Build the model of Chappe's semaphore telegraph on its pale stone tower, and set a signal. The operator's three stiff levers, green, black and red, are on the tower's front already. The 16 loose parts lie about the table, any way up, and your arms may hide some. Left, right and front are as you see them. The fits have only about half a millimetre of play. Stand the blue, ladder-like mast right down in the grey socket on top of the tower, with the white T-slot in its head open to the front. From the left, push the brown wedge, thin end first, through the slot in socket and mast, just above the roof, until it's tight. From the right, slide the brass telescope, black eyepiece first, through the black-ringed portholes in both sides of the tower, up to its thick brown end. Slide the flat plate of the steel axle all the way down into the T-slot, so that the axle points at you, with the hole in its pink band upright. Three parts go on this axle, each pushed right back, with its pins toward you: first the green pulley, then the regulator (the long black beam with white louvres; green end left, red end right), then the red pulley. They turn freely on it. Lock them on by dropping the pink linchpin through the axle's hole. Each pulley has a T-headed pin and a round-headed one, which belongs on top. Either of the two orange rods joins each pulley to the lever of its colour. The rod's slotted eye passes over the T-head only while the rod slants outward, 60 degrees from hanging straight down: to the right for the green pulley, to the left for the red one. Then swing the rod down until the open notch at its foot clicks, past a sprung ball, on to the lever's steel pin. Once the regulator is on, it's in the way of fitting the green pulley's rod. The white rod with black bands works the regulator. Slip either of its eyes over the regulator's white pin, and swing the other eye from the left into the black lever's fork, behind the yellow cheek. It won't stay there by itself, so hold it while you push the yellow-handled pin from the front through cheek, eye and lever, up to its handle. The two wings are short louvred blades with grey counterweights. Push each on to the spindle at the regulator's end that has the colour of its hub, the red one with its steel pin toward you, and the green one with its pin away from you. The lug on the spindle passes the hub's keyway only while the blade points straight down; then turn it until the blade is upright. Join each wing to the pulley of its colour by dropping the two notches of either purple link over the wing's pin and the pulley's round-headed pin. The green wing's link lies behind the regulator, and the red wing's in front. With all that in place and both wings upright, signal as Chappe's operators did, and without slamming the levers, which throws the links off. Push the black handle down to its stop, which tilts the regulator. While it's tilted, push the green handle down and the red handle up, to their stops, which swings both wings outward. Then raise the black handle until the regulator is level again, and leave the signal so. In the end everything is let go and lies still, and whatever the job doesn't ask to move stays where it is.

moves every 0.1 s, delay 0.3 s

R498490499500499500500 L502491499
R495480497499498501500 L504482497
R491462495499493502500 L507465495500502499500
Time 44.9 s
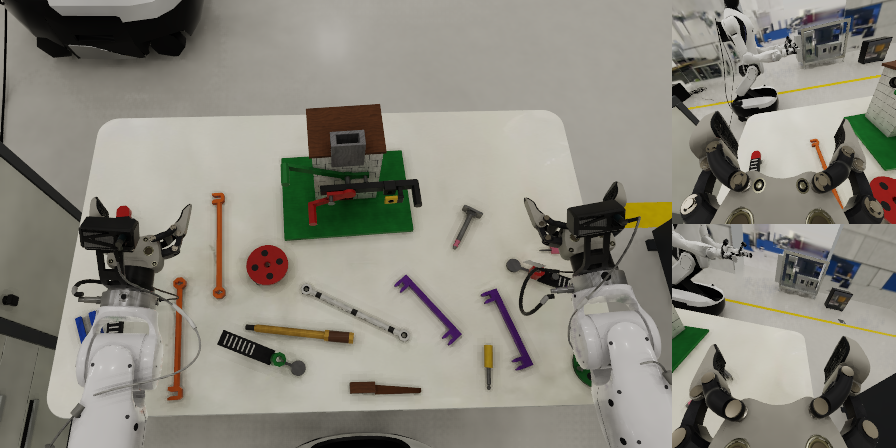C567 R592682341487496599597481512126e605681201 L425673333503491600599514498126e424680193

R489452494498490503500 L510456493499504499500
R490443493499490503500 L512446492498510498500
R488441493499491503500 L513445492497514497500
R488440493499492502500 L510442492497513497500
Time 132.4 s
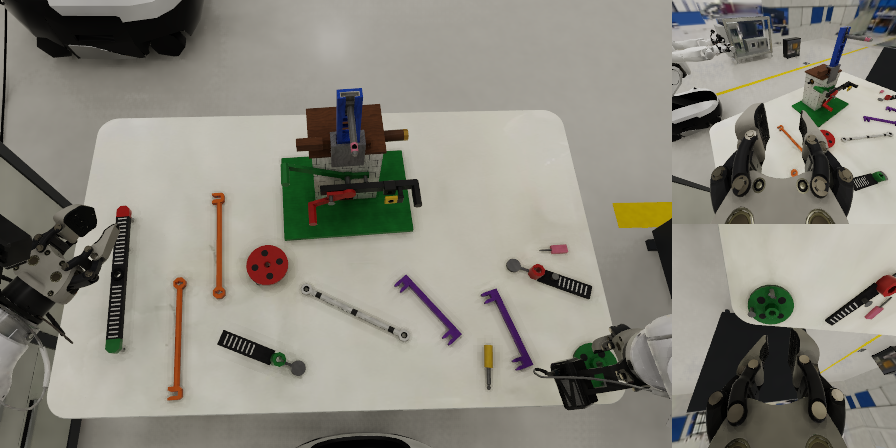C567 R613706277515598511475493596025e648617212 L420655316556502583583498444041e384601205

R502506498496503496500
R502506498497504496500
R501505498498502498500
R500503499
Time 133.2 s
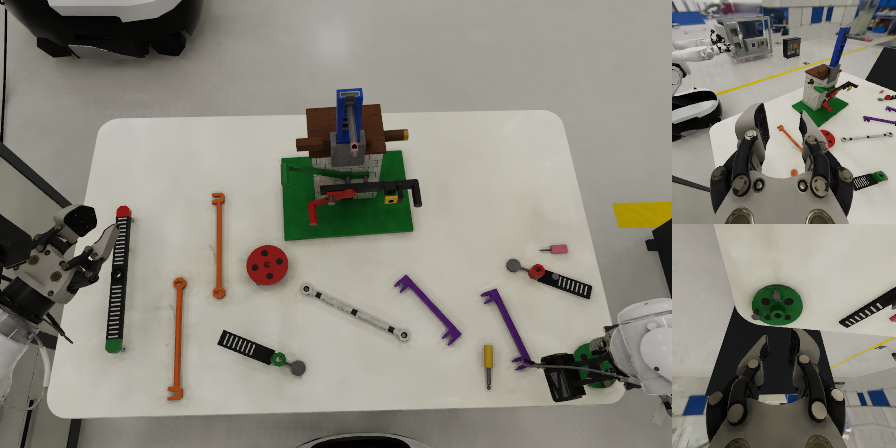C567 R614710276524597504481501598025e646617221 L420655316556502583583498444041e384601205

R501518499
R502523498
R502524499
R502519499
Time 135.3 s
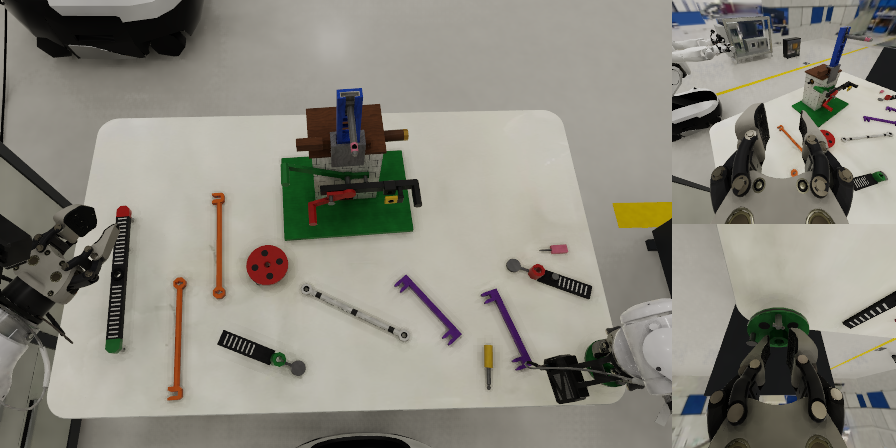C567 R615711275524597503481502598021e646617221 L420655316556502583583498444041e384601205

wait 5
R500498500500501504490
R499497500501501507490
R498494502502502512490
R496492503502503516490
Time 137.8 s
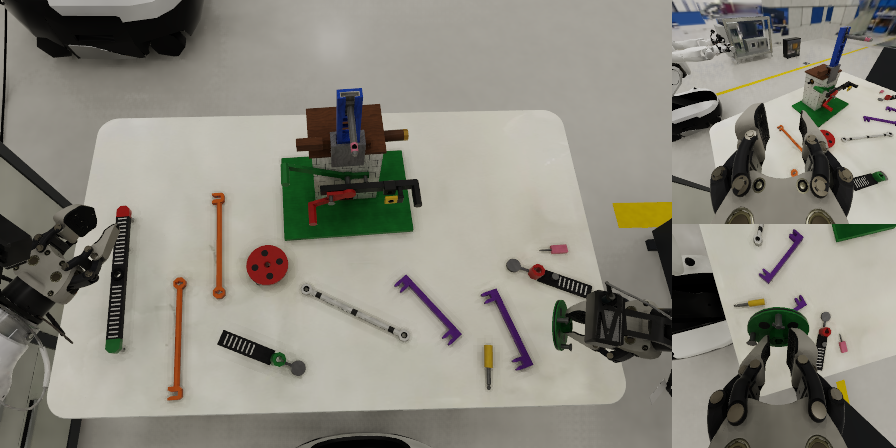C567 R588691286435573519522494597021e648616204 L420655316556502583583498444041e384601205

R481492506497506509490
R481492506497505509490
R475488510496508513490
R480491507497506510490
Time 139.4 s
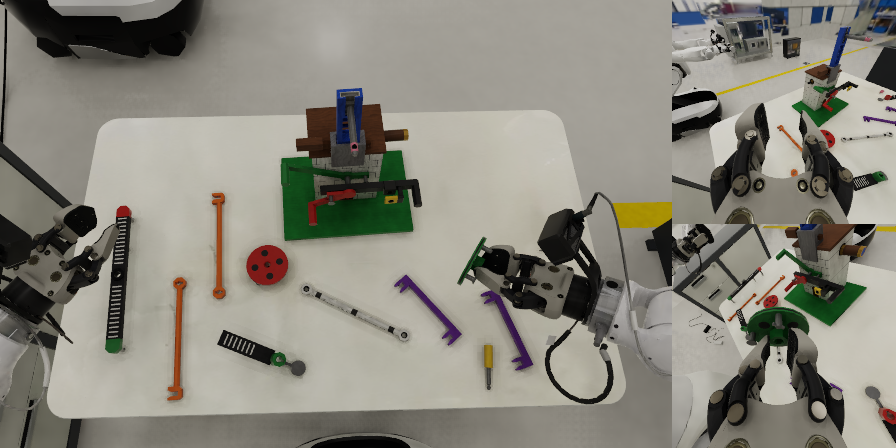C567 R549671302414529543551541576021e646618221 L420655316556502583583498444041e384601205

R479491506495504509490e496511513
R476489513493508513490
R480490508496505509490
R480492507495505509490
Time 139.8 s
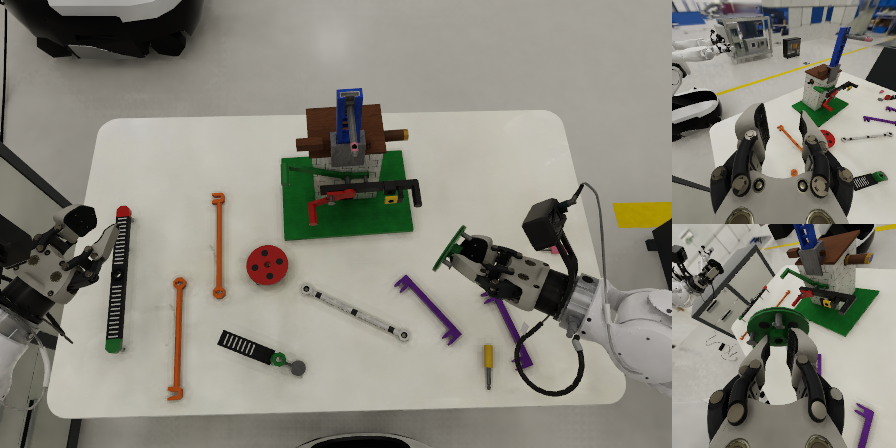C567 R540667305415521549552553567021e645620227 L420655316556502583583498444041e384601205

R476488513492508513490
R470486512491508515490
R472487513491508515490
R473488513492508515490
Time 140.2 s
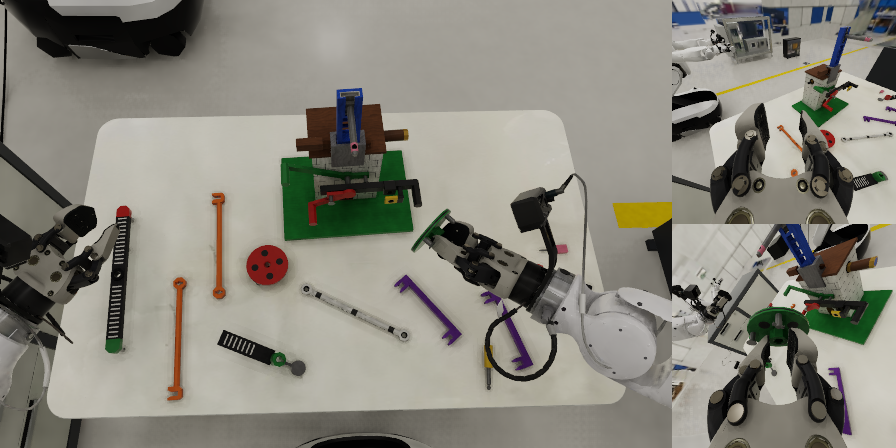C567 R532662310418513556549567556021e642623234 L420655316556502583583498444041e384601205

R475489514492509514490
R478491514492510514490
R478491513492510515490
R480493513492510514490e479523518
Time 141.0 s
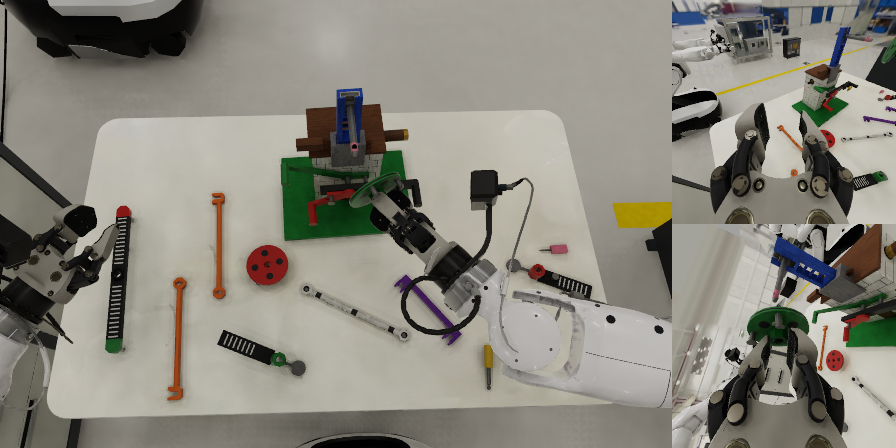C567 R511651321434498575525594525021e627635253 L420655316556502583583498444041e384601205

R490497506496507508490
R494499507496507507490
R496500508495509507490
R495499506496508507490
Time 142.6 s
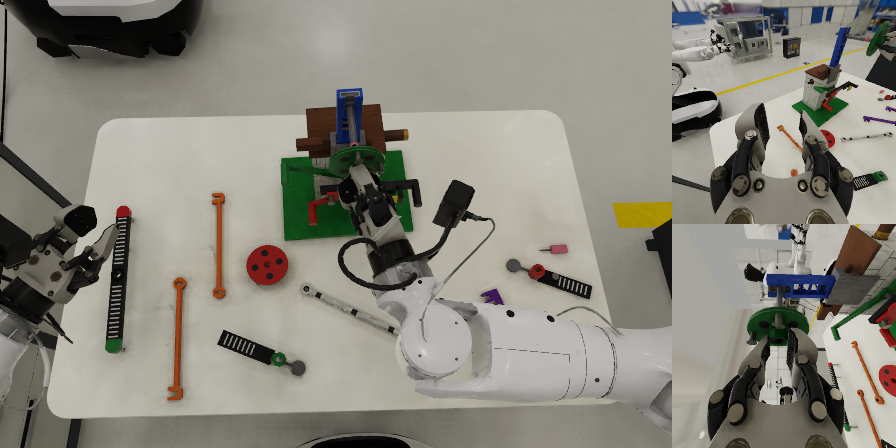C567 R504647329468498595501600502021e604650262 L420655316556502583583498444041e384601205

R499501503
R499501506
R500500505
R500499505
R500499505
R500499506
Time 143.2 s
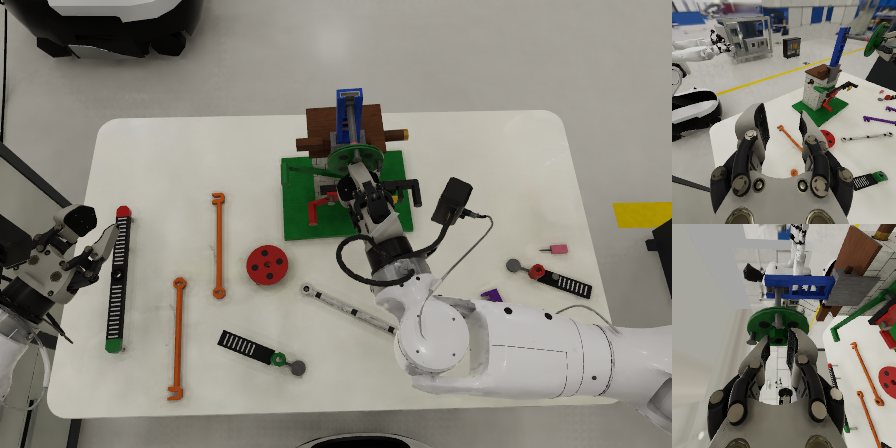C567 R504648331468499595502600502021e604651262 L420655316556502583583498444041e384601205

R500498506
R500499506
R500499506
R500500504
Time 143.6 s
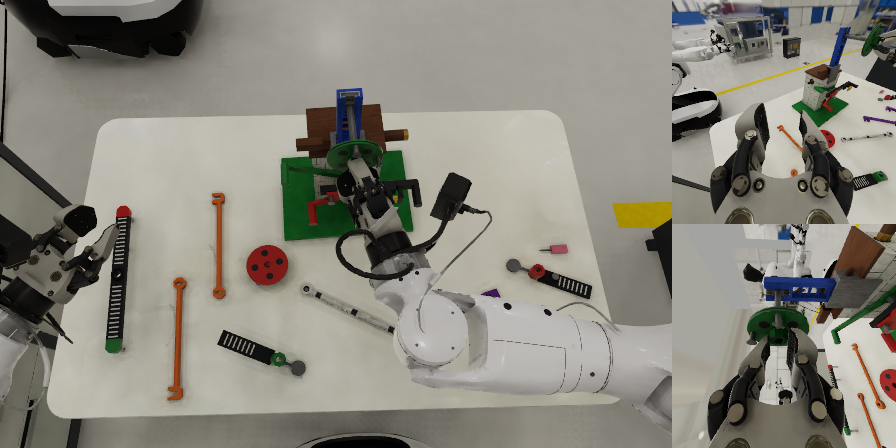C567 R504648333468498595501600502021e604650262 L420655316556502583583498444041e384601205

hold
hold
hold
R500500507
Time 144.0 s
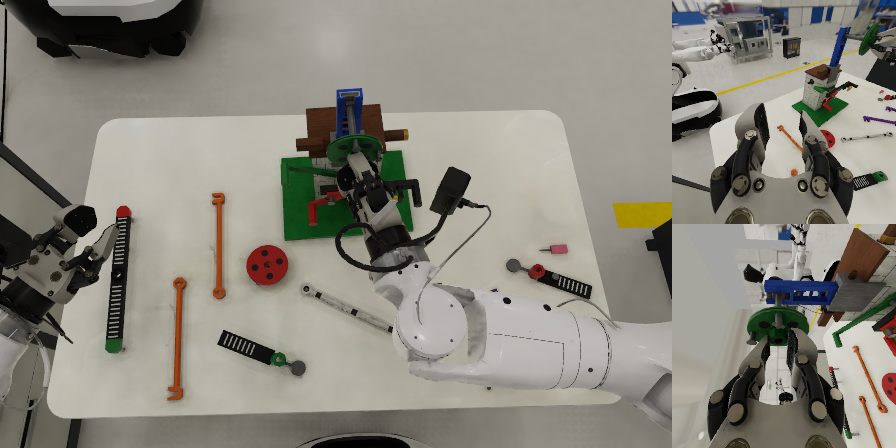C567 R503648334468498595501600502021e603650263 L420655316556502583583498444041e384601205

R500500513
R500500516
R499500517
R500500518
R500500518
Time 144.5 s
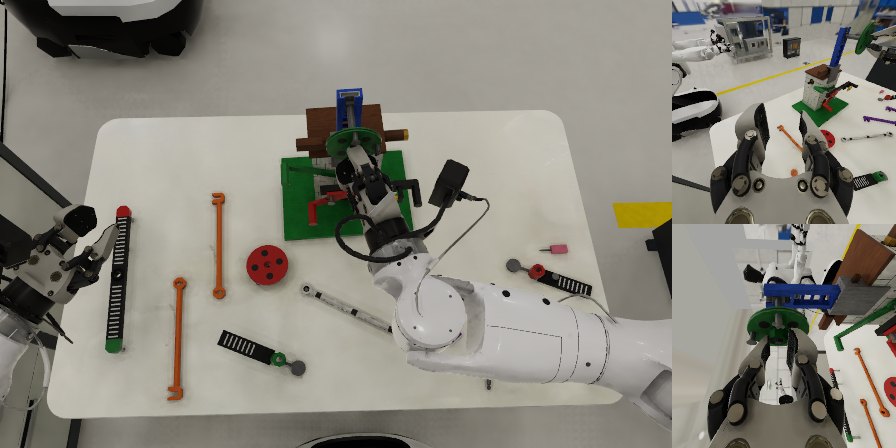C567 R503648338468498595501600502021e602649263 L420655316556502583583498444041e384601205

R500500511
R500500509
R500500510
R500500511
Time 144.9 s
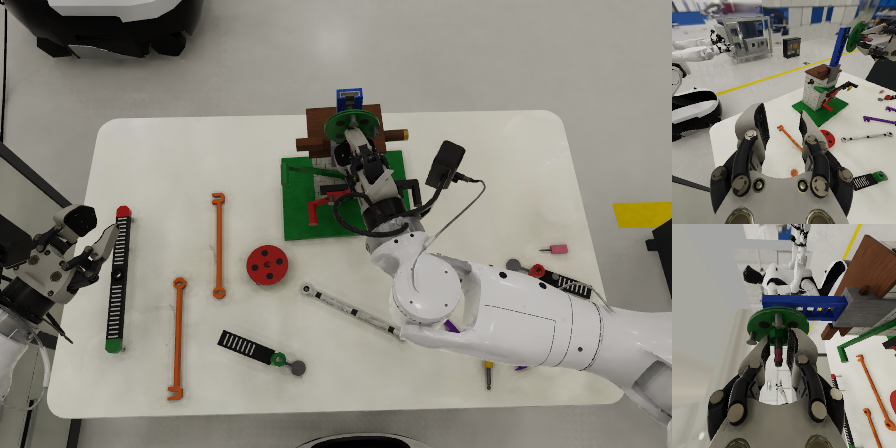C567 R503647344468498595501600502021e601648265 L420655316556502583583498444041e384601205

R500500507
R500500505e498504499
R500500506e497504499
R500500507
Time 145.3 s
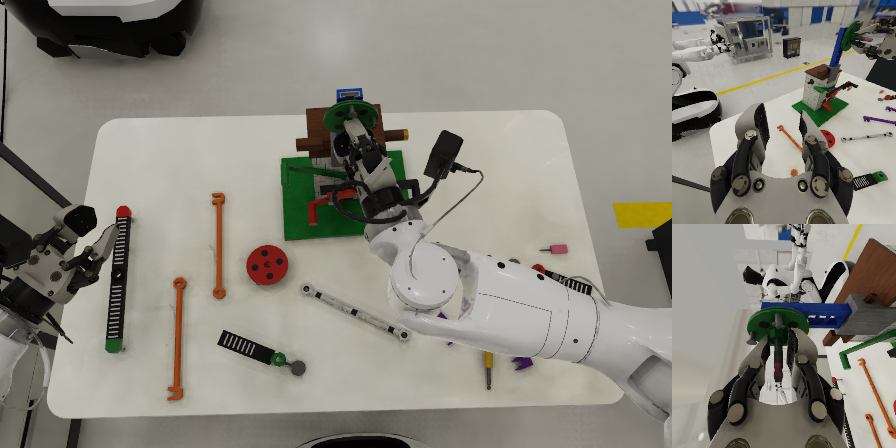C567 R502647348468498595501600502021e599648266 L420655316556502583583498444041e384601205

R501500506
R501500506
R501500504
hold
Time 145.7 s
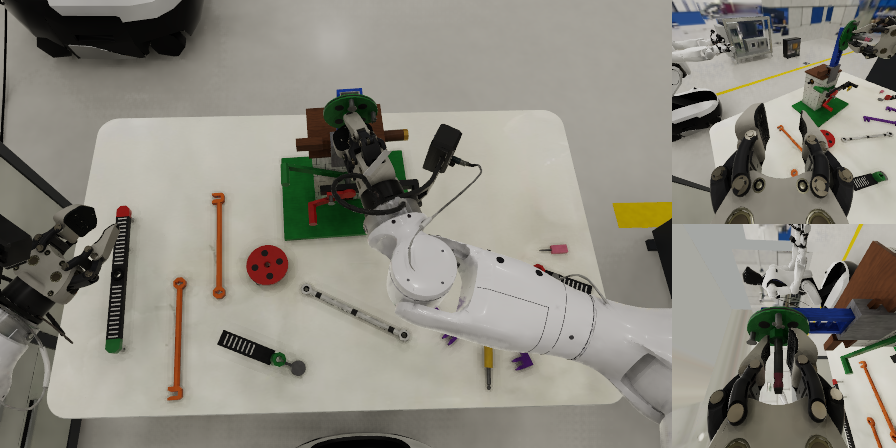C567 R502647350468498595501600502021e598649266 L420655316556502583583498444041e384601205

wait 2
R501500500 L500500500501503502500
R500500500 L500500500502506504500
R500500500500500500514 L499501499503510506500
R500500500500500500512 L500501498504514508500
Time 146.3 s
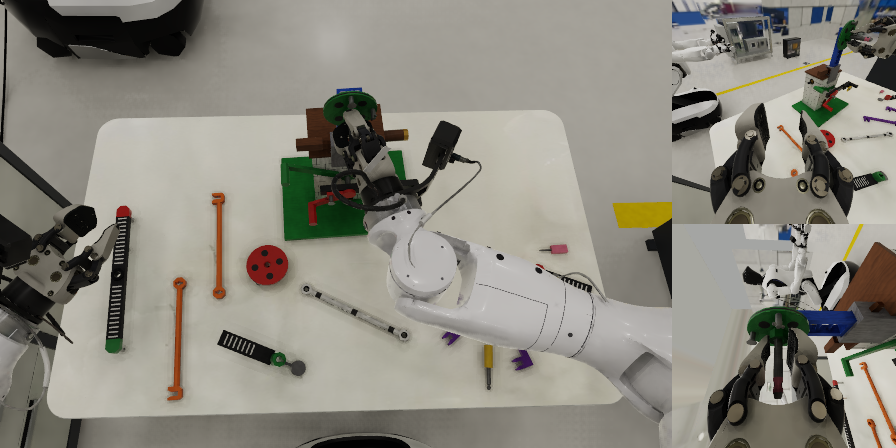C567 R502647351468498595501600502021e598648266 L420655316557502582582498443041e384602205

R502500494500500500510 L498502498504515509488
R503500487 L497501497505515509488
R506501477 L498503495505515509491
R507502470 L501508493503516509500
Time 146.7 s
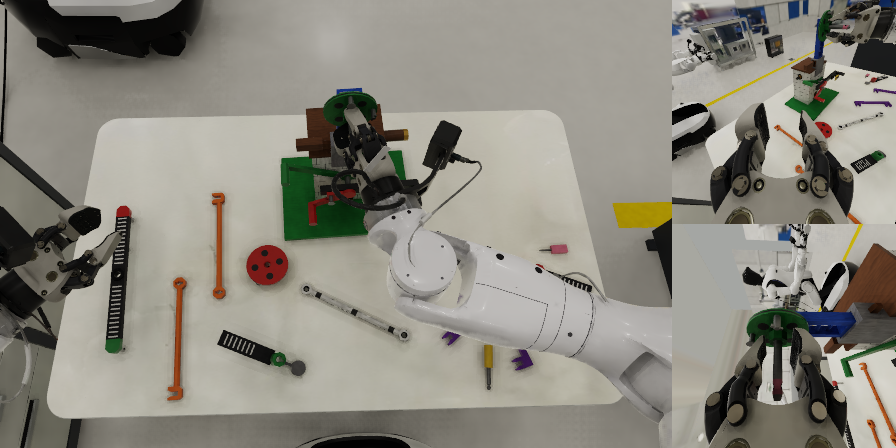C567 R503647351468498595501600502031e599649265 L421655314570505571571508430039e383607206

R508501472502498494500 L501510491502516510500
R508500478505498487500 L501510491503516510500
R516497479507498484508e523494489 L501509490504516509500
R520495475508497483508e529492485 L501511489504516510500
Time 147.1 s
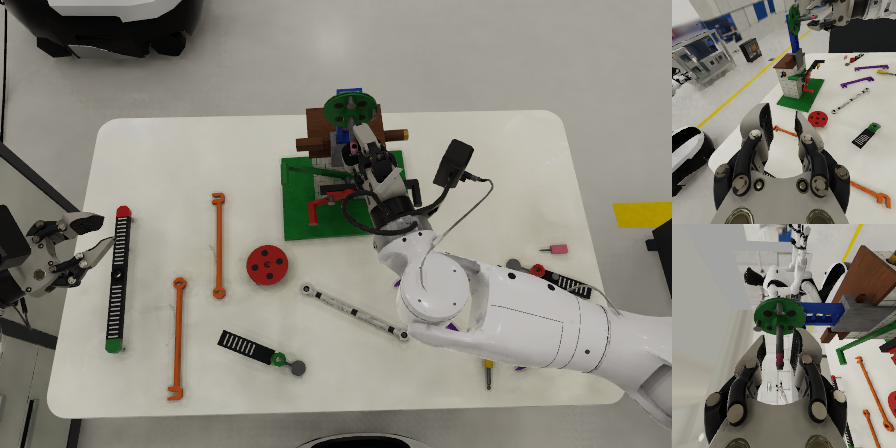C567 R506647343468498595503600503032e604649263 L422655312584511554551521416029e385604215

R526496475507497484505 L501512489503514510500e505503513
R526497476506497485500 L502511490503513509500e503505509
R521496482505498489500 L501507493503510505500
R522498484504498490500 L502507493502509505500
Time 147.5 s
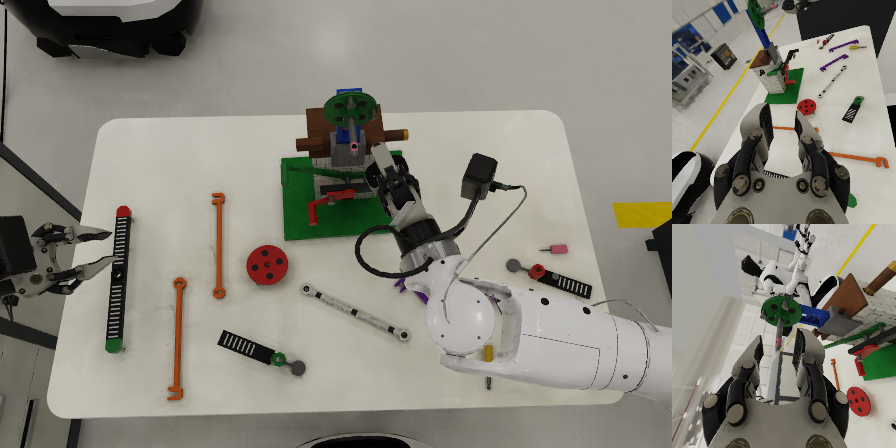C567 R513647334465496593525596514039e614646259 L423659307592521533526531409029e388602224

R527498483505497488500 L502510490502511507500
R528498484505498488500 L502510491503510507500
R528500485505498488500 L501511491502510507500e502504505
R530501485505498488500 L501512489502511507500e502505505
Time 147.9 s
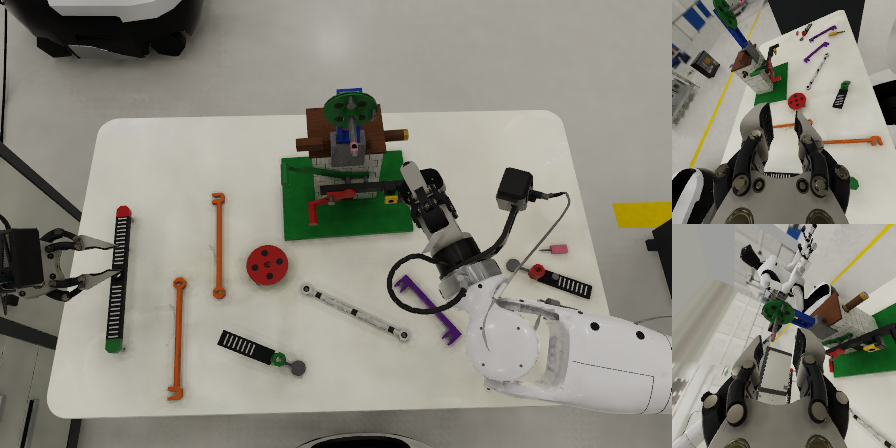C567 R524646328461495592541589522039e625640252 L424662304594529519508536407029e389603228

R531502486504498488500e523486465 L502510491503510505500
R531503487505498488500e521486464 L502512491503510506500
R534505489505498488500 L502513490503511507500
R533507490504498488500 L502513490502511507500
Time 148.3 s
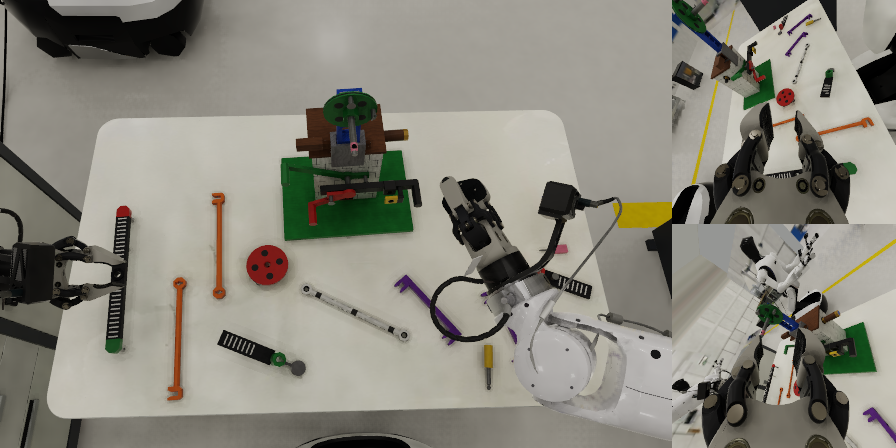C567 R537646323458495591555578530039e636632241 L425667300592538506490539408029e391603231

R533507492505499488500 L503513490503511506500
R533508493505499488500 L503514489503511506500
R532510495504499488500 L504513489502510506500
R533512496504499487500 L504515488502511507500
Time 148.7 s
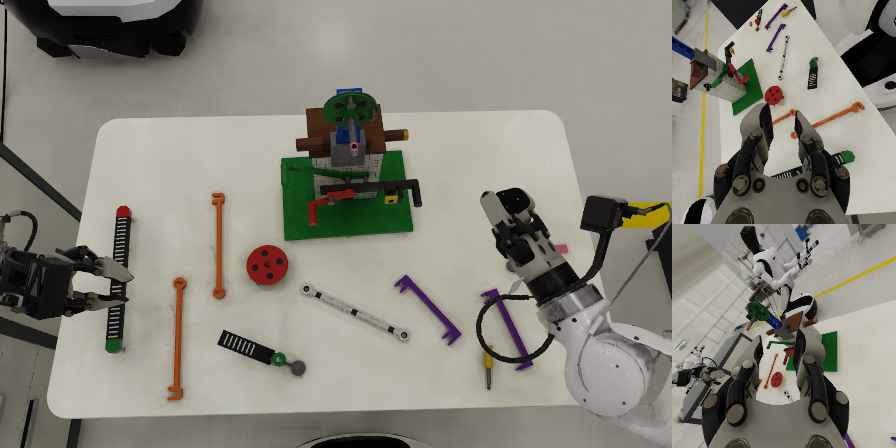C567 R551648319454495589566565538039e644625227 L426672296588547494472541413029e392603233

R534513497505498486500 L503517488503512508500
R530513499504499488500 L503514490503510507500
R530514501505499487500 L502516489503511508500
R531516501506498485500 L502520488504513510500
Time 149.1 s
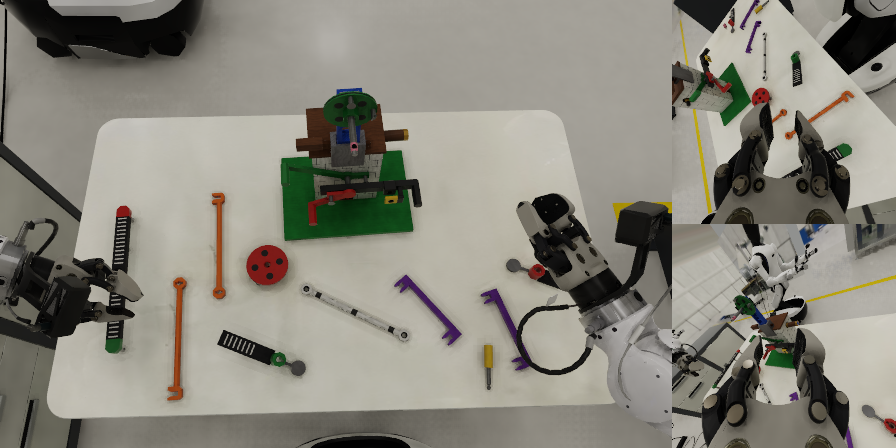C567 R564651318451496587575549544039e647619216 L427678291581556483455540420029e393603236

R525514501503499489500 L503514491503509507500
R520513501504499488500 L503514490503510507500
R521513502506498484500 L502520488504513510500
R521513503506498484500 L504523487505515511500
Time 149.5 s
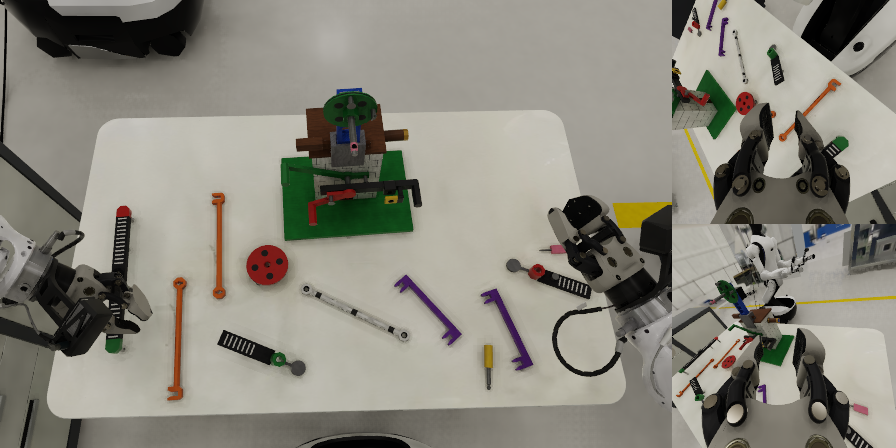C567 R576656319449498586582530549039e648616211 L428685287570566474439537430029e395601238

R514510502506498485500 L504524487505515511500
R506506501504498489500 L503523487505515512500
R503504500503499492500 L503522488505515512500
R501502500502500496500 L503521490506514511500
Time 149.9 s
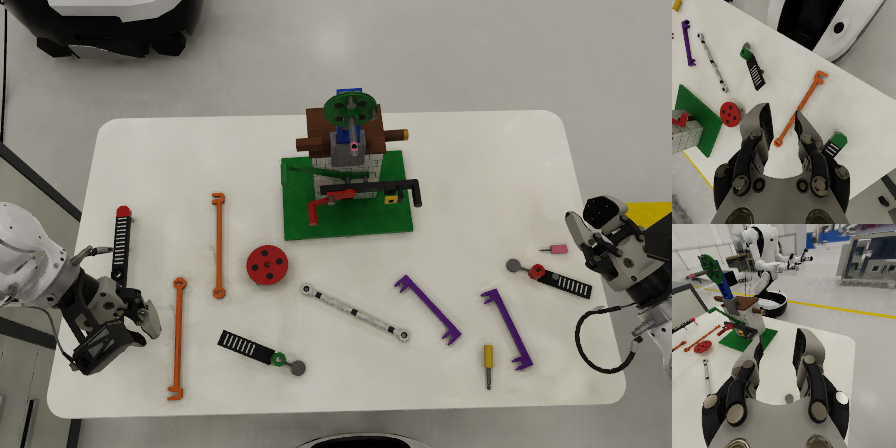C567 R584661321446501584584508554039e648615210 L429694283554577467422531445029e397599240

L502519491506512511500
R499501499 L502511493503508507500
R498501499 L502509495503508506500
R498501499 L499511497504508508500
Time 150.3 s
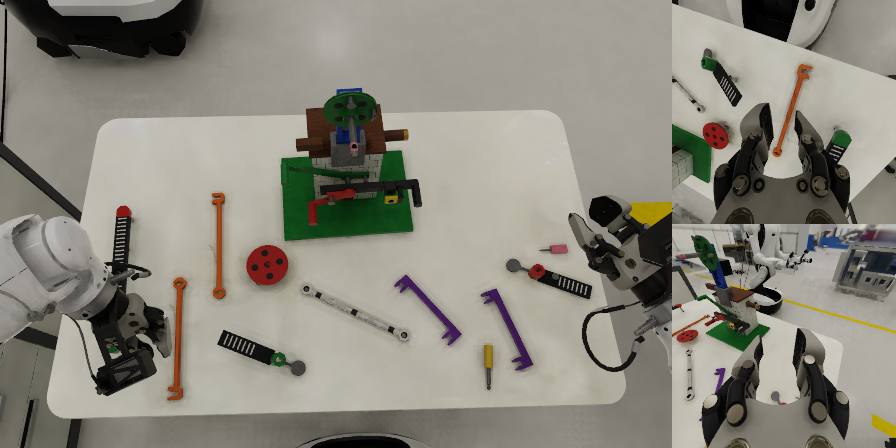C567 R586662321446502584584498554039e648615210 L430703279532588465409519464029e400596243

R498501499 L501510495503507507500
L501506497502505505500
L500505497502505505500
L499506498504506506500
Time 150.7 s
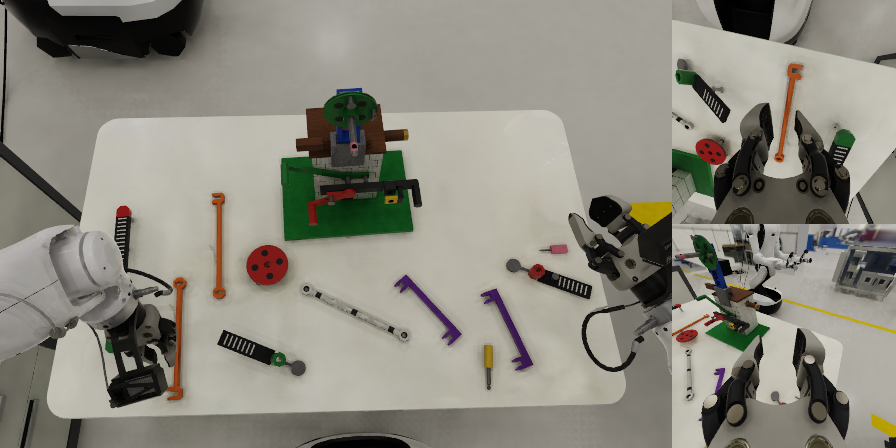C567 R586662321446502584584498554039e648615210 L430708277519592467404511475029e402594245

L500507497504507506500
L501505498502505504500
L500504499502504504500
L499504499503504504500
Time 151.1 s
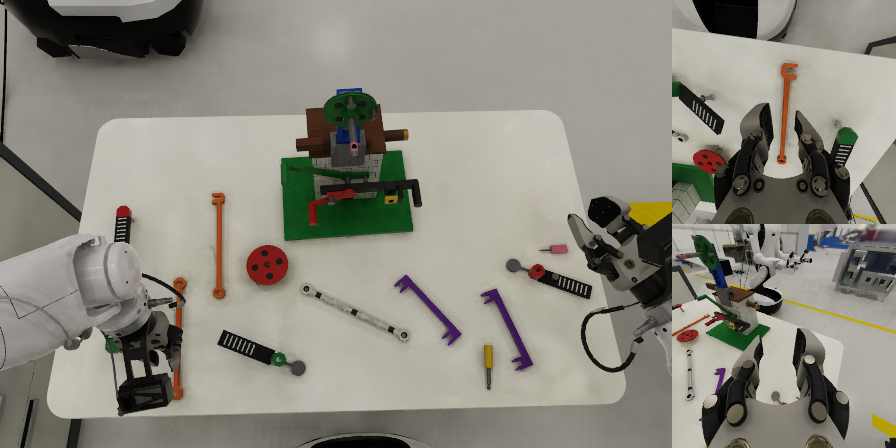C567 R586662321446502584584498554039e648615210 L430710276509595470402504483029e404593246

L501503497501503502500
hold
hold
hold
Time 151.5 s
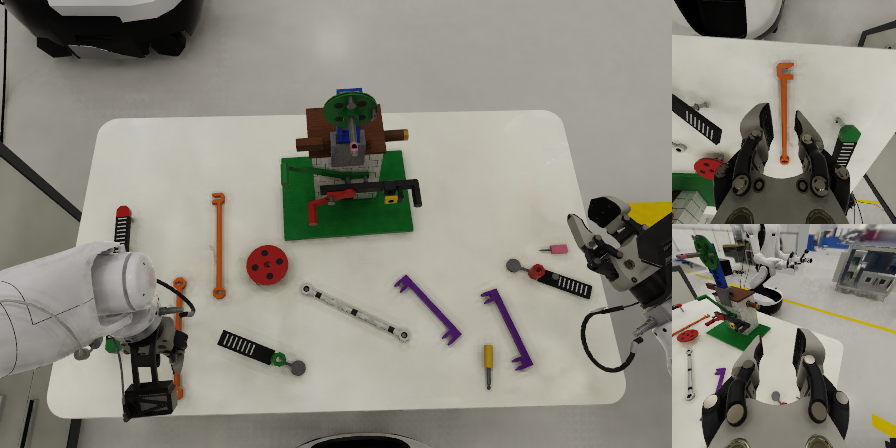C567 R586662321446502584584498554039e648615210 L430712276502596473401499489029e406592247

hold
L499509499
L499517498
L500522498
L501523499
L501518499
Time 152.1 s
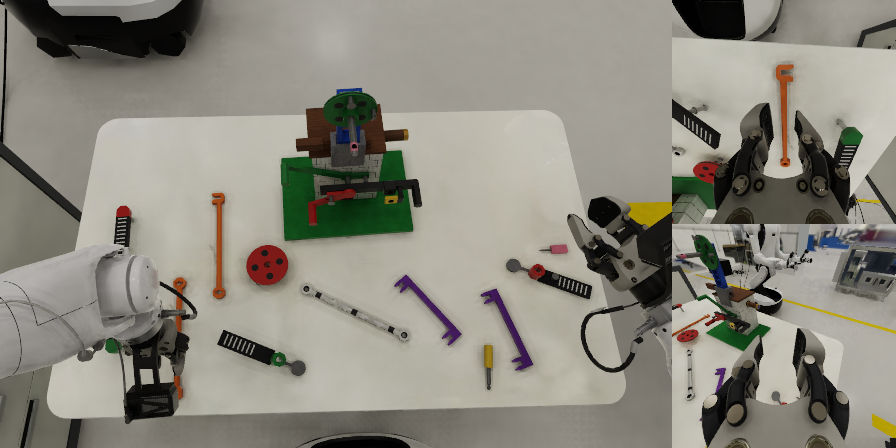C567 R586662321446502584584498554039e648615210 L430714275502596473401499489029e406593248

L501513499
L501507501500500500472
L501502501500499500472
L501500501500499500483
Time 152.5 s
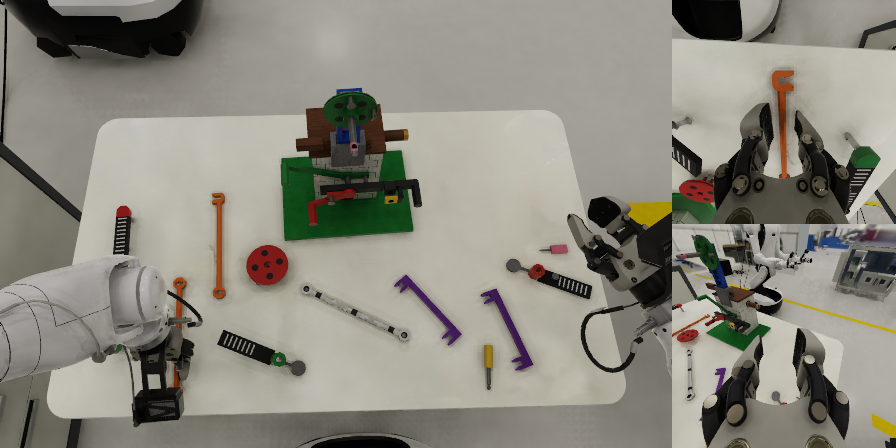C567 R586662321446502584584498554039e648615210 L430722274501596472401498490029e407598251

L500500501500500500492
L500500501500500500492
L500500501500500500492
L501493501
